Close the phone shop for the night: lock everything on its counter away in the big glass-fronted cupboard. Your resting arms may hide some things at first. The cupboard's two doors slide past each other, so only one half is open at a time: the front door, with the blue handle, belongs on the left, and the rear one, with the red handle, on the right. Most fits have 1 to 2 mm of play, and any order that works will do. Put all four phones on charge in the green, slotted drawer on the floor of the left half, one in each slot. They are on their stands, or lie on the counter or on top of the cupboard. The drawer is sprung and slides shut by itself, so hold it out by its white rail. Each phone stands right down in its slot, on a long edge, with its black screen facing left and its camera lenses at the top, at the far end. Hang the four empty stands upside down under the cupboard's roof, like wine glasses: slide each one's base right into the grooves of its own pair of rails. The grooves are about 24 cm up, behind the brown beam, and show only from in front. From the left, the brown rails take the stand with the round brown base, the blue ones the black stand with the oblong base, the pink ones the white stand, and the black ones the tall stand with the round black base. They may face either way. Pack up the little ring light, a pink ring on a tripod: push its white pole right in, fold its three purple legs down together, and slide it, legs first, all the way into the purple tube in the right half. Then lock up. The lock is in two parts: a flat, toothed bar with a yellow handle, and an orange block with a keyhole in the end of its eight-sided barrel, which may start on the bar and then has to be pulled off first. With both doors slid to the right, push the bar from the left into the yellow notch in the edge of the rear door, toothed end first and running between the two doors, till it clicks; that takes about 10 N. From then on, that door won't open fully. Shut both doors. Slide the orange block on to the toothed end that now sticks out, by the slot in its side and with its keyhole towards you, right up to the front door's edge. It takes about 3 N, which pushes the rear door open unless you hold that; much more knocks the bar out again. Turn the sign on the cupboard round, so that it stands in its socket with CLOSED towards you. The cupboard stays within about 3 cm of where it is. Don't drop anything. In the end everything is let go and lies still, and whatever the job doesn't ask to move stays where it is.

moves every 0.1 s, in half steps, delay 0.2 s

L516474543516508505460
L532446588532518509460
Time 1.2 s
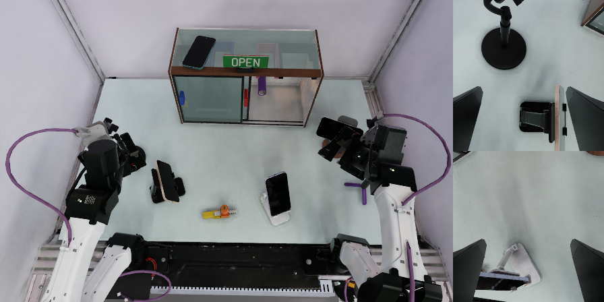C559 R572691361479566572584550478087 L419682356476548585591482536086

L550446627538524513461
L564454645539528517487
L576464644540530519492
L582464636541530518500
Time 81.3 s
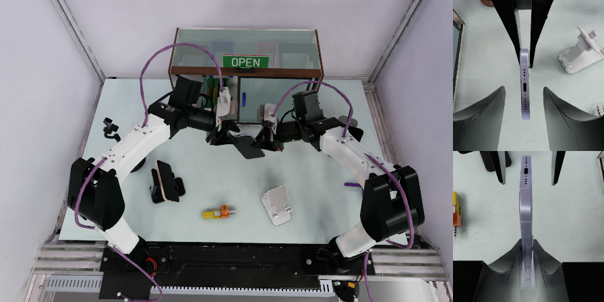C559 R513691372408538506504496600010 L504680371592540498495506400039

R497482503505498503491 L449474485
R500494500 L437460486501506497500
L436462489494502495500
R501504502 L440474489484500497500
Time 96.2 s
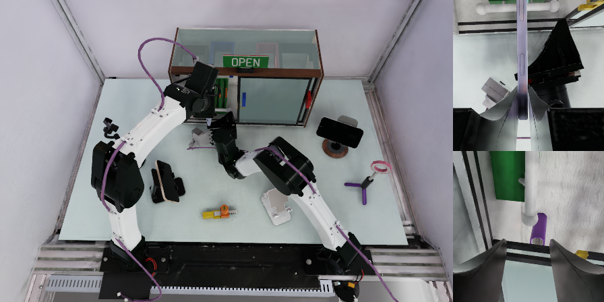C559 R496724423486515598497401515044 L478692404510575565599493492009

L480492508507490510491
L485494505504492507491
L492496500501496504491
L497498499
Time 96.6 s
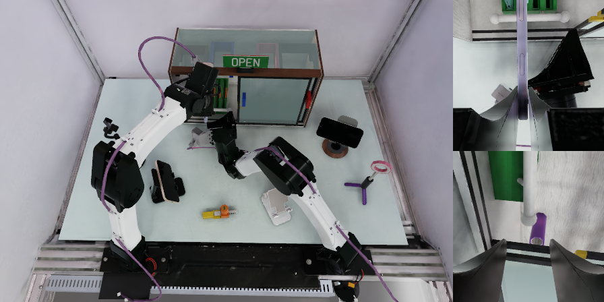C559 R496723423486515598497401515044 L476691406504572569600499496009

hold
L501498497
hold
hold
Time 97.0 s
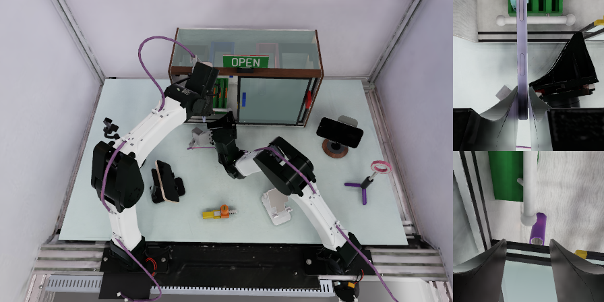C559 R496723423486515598497401515044 L475691407502572570600500497009

hold
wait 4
L502496499
L503496501
L504496501
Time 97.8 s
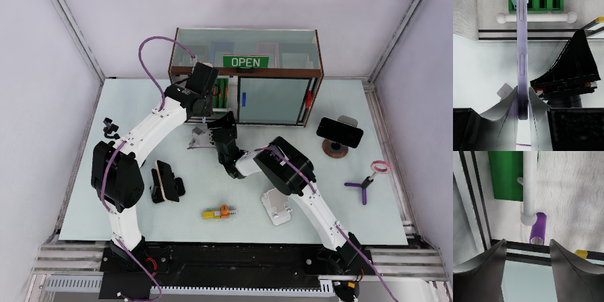C559 R496723423486515598497401515044 L474691406501573569600501497009

L503496501
R499502509 L503496501
R497504518 L503496501
R494504527 L503496501
R494508533
R495520523
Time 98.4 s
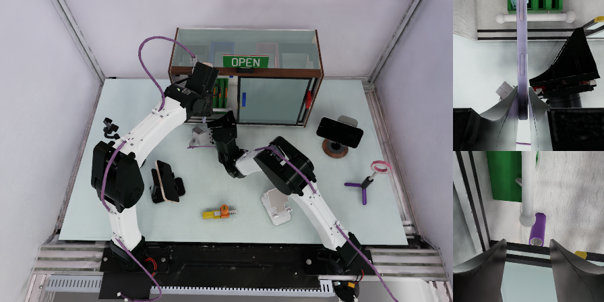C559 R496722424487515598498401515044 L475691406502573569600500497009

R495532518496498493500
R494534514494498494500
R493530517496498495500
R493524519496498495500
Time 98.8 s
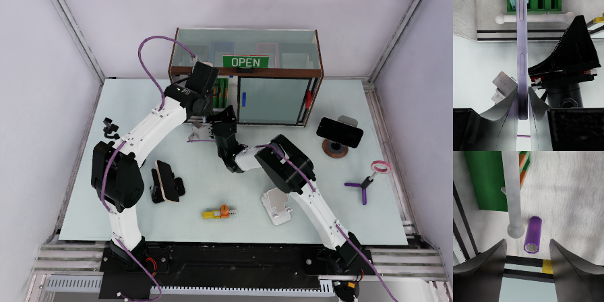C559 R495721428487514598499401514044 L475691406502572569600500497009

R496524520
R496524520496498495500
R495524516496498495500
R495526510496498495500
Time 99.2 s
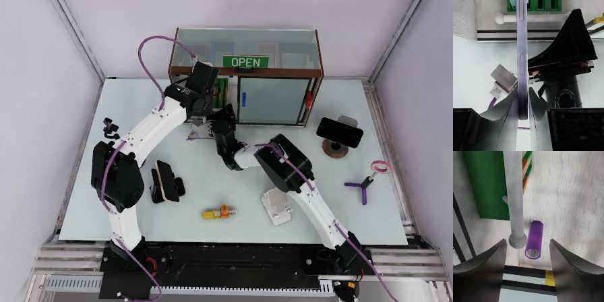C559 R495722431487514598499401514044 L475691406502572569600500497009

R495524504496498495500
R496524501496498495500
R496522501
R496522499
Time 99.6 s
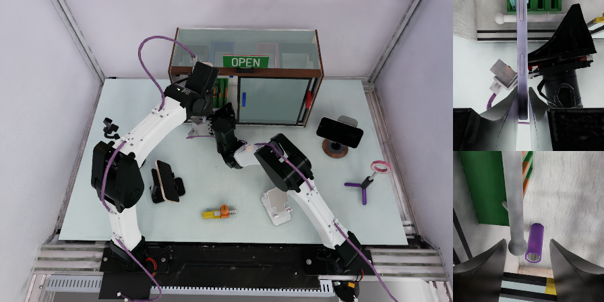C559 R495722433487514598499401514044 L475691406502572569600500497009

R498520501
R499514498
R498504501
R498496501
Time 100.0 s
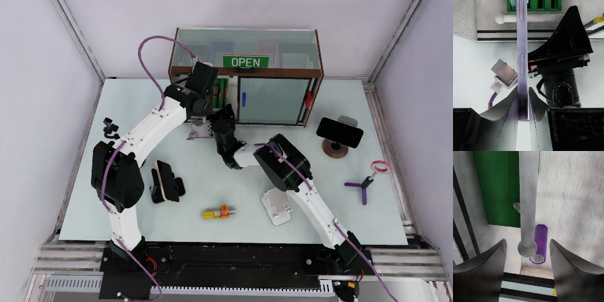C559 R494725433486516598497401516044 L475691406502572569600500497009

R498494501
R500496500
hold
hold
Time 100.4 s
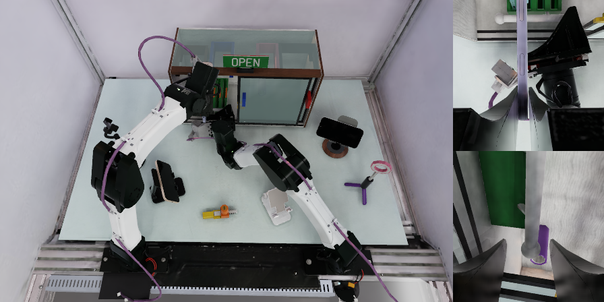C559 R494725433486516598497401516044 L475691406502572569600500497009

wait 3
R500498500502500499460
R500498500502500499460
R499498498502500499470
R499504498498500501482
R499504498498500501482
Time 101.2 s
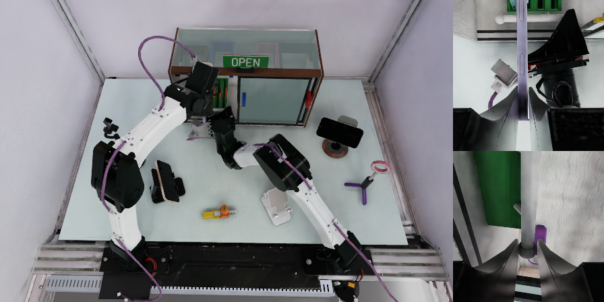C559 R494725433486515598496401515019 L475691406502572569600500497009

R499502498498500501482
R499504498
hold
hold
R499504498
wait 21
R500502487
R501502477
R502502451
R503504428
R502504411
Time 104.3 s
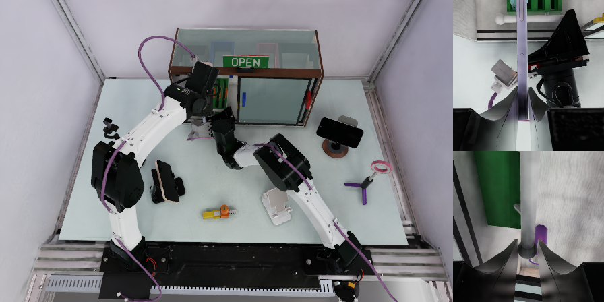C559 R494725432486516598497401516019 L475691406502572569600500497009

R502502407
R504502405506506498490 L500524508
R503502403505506496490 L502546518
R503502428505506496490 L501546516
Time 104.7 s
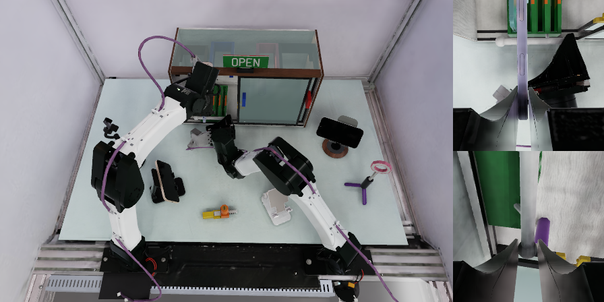C559 R494725421484517597498402517019 L475691406502572569600500497009

R504500434505506496490 L498560513
R504500438505504496490 L499562509
R505500436505504496490 L498564507
R505500448505504496490 L497554505
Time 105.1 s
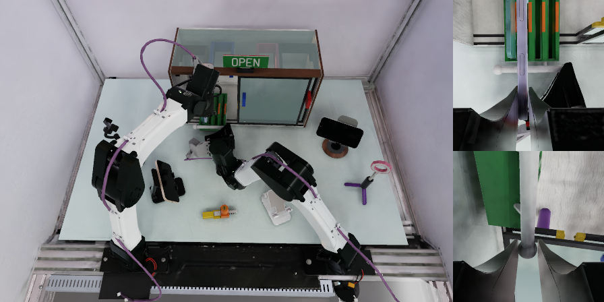C559 R493725411485517597498401517019 L476694408503571570600499497009

R505500456505504496490 L497550505
R504500461505504496490 L495544504
R504500461505504496490 L497544503
R504500461505504496490 L494546502
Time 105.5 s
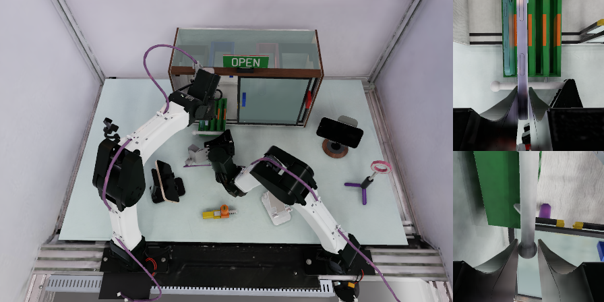C559 R493725405485517597498401517019 L476698408503571570600499497009

R505500463505504496490 L494544500
R505500463 L494544500
R506500465 L494546500
R506500467 L494544500
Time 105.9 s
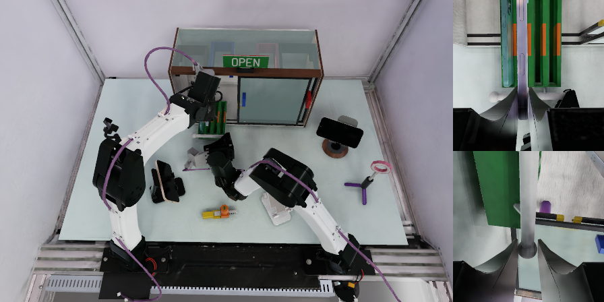C559 R493725402485517597498401517019 L476700409503571571600499497009

R506500473 L494540500
R506500479 L496536499
R505500484 L495534497
R506500486 L493534498
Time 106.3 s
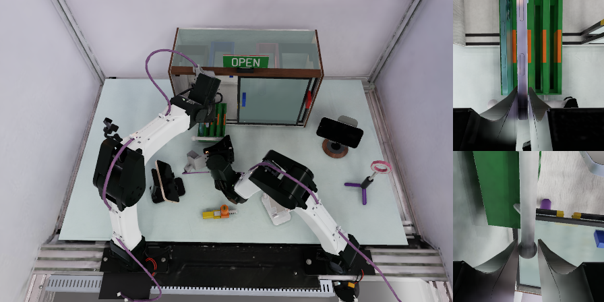C559 R493724399485517598498401517019 L476701409503570571600499497009

R506500486 L493534498
R506500486 L495530497
R507500487 L497522497
R505498490 L497508499
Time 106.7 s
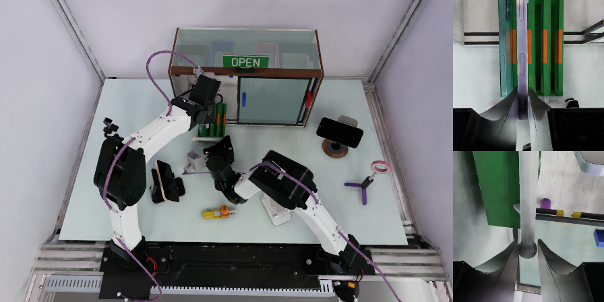C559 R493724399486516598498401516019 L476704409503571570600499497009

R505500490
R505500490 L499494503
R505500490 L499494503
R506500492 L498494501
